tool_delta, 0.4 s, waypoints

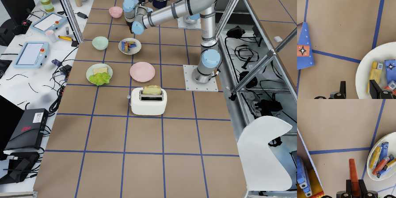R -58 840 1302, -27 84 -46, 15 -44 -89, 12. L -93 860 1132, 1 91 41, 18 40 -90, 38. Camera 999, 5 87 49, 100 -5 0

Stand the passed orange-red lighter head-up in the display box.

R504478484512502490488 L493504497487500549501
